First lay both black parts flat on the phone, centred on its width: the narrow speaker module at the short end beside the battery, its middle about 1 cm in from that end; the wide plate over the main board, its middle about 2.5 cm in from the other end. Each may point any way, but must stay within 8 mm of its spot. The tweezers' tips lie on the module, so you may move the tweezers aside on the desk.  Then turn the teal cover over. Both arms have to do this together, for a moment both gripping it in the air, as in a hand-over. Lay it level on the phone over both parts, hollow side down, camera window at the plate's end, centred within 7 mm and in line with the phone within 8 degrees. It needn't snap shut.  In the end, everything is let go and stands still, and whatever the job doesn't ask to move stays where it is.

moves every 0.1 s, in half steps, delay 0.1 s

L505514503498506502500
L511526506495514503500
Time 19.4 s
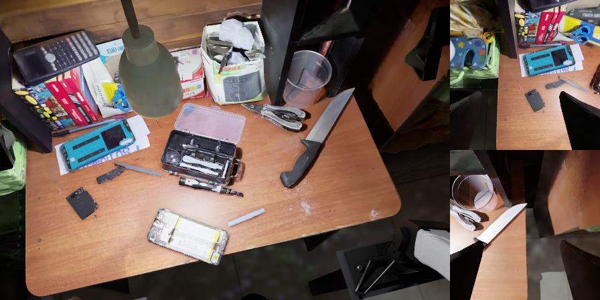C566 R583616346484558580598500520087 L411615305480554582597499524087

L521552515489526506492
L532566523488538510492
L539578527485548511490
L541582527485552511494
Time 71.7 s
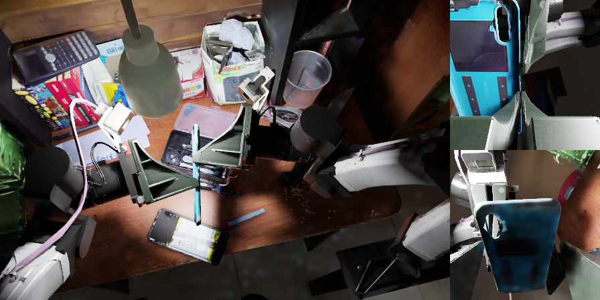C566 R487640309400493505495593535086 L489634297593502536515408465001

R496498499
R496500497
hold
hold
hold
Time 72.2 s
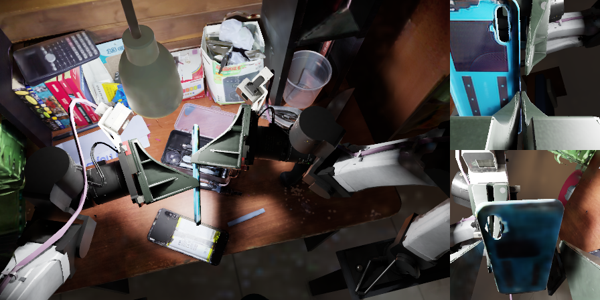C566 R486640308400493505495593536086 L489634297593502536515408465001

hold
hold
R500500500500500500478
R500500500500500500478
R500500500500500500487
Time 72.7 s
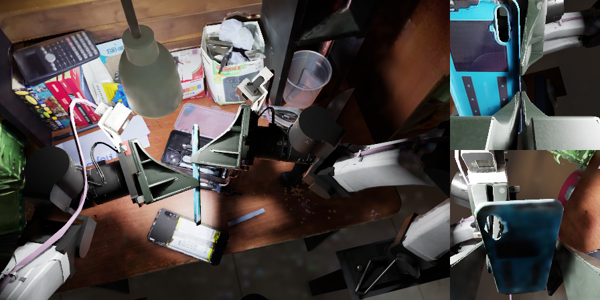C566 R486640308400493505495593535078 L489634297593502536515408465001

R500500500500500500487
R500500500500500500487
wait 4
L500500500500500500525
L500500500500500500525
L500500500500500500518
hold
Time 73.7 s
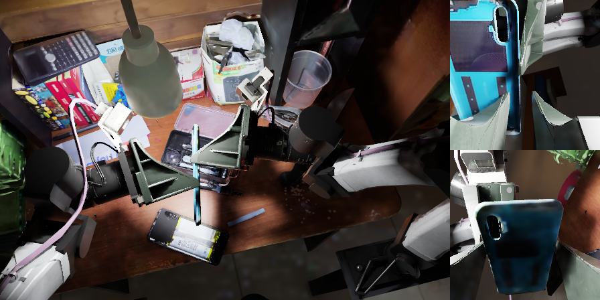C566 R486640308400493505495593535078 L489634297593502536515408465025

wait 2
L479500492
L457500483
R503506495504498493490 L432500482500494500500
R505512487507494485490 L423508480498492500500
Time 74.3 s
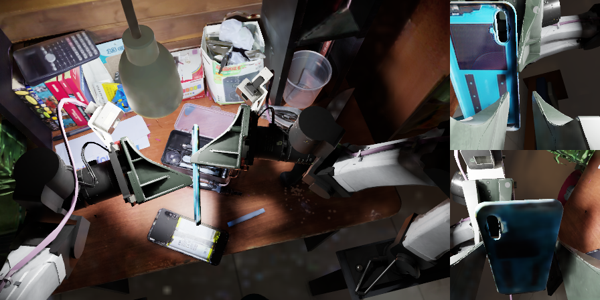C566 R486642308400496505498594535078 L483632298591501541517408464025

R507502487510494490490 L445514478
R511484478520490492490 L447516489496492499500
R512488470523486486490 L438516501494482499500
R513488468523486488490 L443516507494480499500
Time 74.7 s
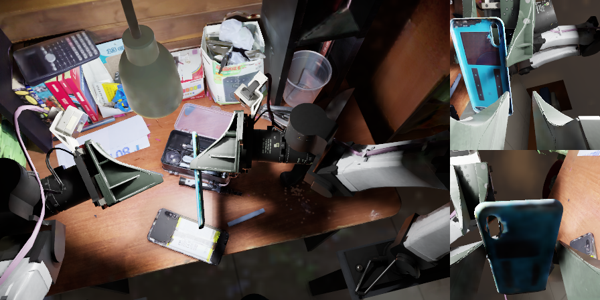C566 R486647308400508504509593535078 L473632298588500548520409465025

R511486468527482487490 L441514510494478499500
R511492466528482481490 L434516513494474499500
R510488470527482487490 L443516510494478499500
R509484469529482490490 L442514512496476499500
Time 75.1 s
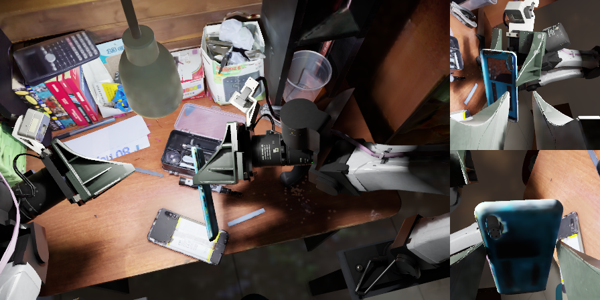C566 R488651302403526498522587543078 L460632303577500564526408470025

R510492470528480483490 L435514517496474499500
R509490475525484487490 L446514513498478500500
R506488479529484488490 L454512513498482500500
R507494477530484482490 L458510514498482500500
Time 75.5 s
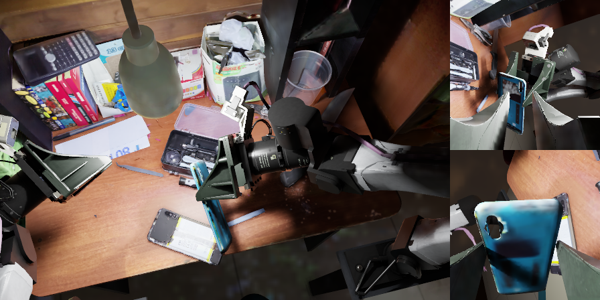C566 R490655297409540491530580552078 L451632306567500574529408474025

R505504475532482476490 L469510510496486497500
R500504480536482475490 L482508506498492500500
R495506485536482475490 L491508502
R492514488534482472490 L493508503
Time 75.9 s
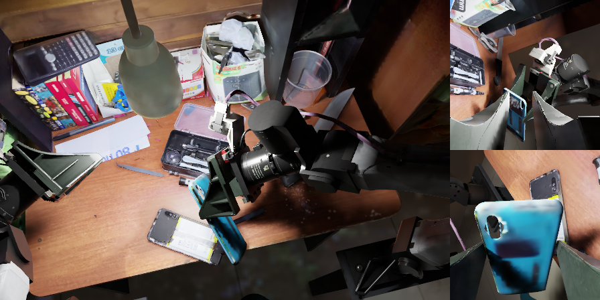C566 R492658292418557488538568563078 L448632307564500577530408475025

R489528492533482468490 L493508503
R487534493532484466490 L493508503
R482532496531484468490 L496508501
R480530500531486468490 L498506502
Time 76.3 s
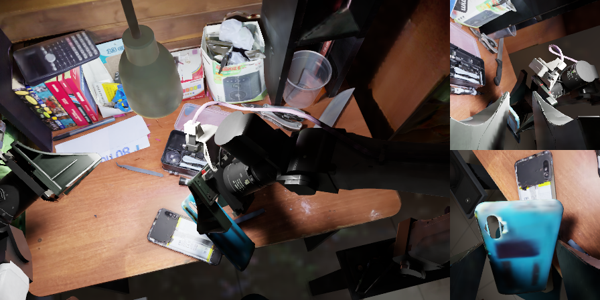C566 R490663287434574488542550576078 L447633307564501577530408476025

R475532503530486465490 L498504500
R472532504530486465490 L498504500
R468534508530486465490
R468534508528484465490
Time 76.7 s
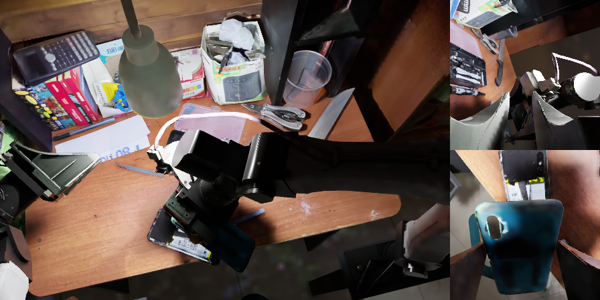C566 R487669285453588494543529585078 L447633307563501578530408477025

R464534507528484465490
R466532507527486469490
R474524509521490480490
R481520510518492483490
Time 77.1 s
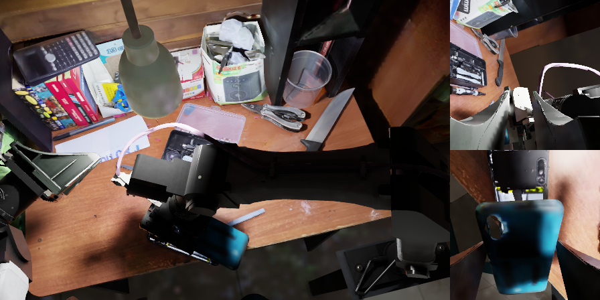C566 R481675284474597503538508592078 L447633307563501578530408476025

R485516511516494483490
R484516507514494482490
R485518505512494484490
R489516504508496489490
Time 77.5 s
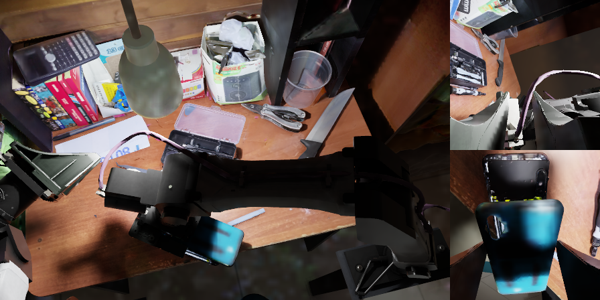C566 R479677284483598508535499594078 L447633307563501578530408477025

R489514504508498489490
R493514503509496488490
R489516502509496488490
R493516503506498491490
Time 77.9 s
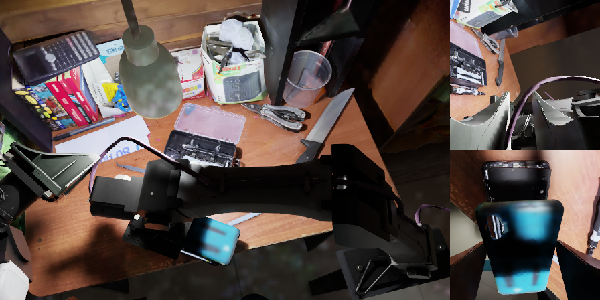C566 R477678284489599511532493594078 L447633307563501578530408477025

R497512504505500495490
R501506504
R502504502
R502504502
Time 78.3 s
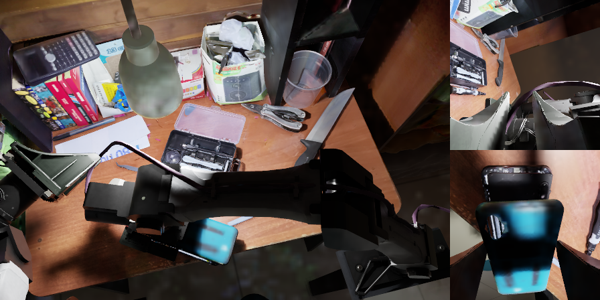C566 R476679284491599513531490595078 L447634307563501578530408477025

R504506503
R504506501
R502506500
hold
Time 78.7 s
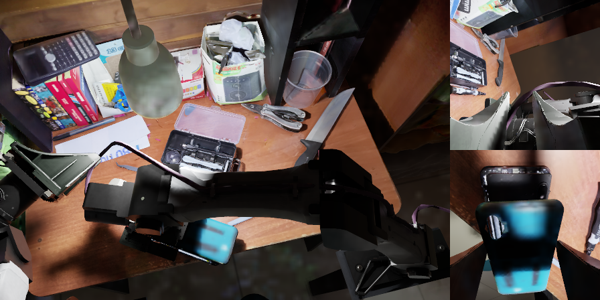C566 R476680285491599514531489595078 L447634307563501578530408477025

hold
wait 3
R493506503498500502490
R487514503497502504490
R485516503
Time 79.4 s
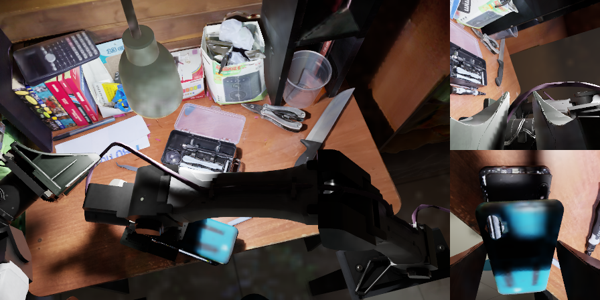C566 R476681285492599514531489595078 L447634307563501578530408477025

R483514505497502505490
R483512505496504507490
R482510506496504507490
R489514504497504504490
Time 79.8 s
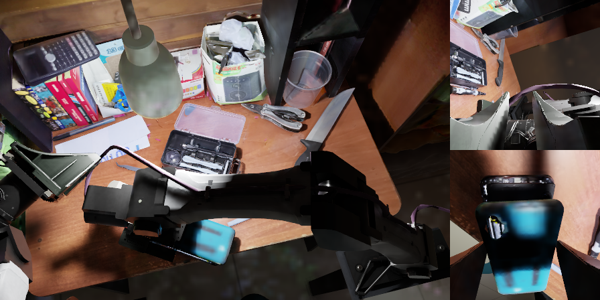C566 R474683285490599514531490594078 L447634307563501578530408477025

R493518503
R493516503
R495512503
R497508504
